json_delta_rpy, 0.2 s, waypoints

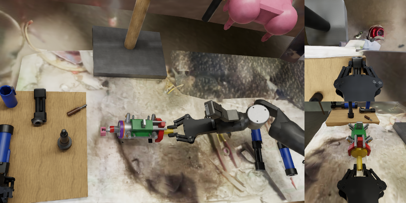R 392 -98 23, 3 88 -48, 100 -2 3, 17. L 235 357 44, -31 -1 -95, 3 100 -2, 31. Camera 154 193 707, 43 -30 -85, -11 -95 28

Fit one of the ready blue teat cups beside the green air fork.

{"right": {"position": {"x": -0.1, "y": 0.1, "z": 0.0}, "rotation": {"roll": -0.1, "pitch": 0.0, "yaw": 0.0}, "grip": 0.00}, "left": {"position": {"x": 1.9, "y": -2.8, "z": 18.5}, "rotation": {"roll": 0.2, "pitch": -0.4, "yaw": 1.0}, "grip": 0.00}}
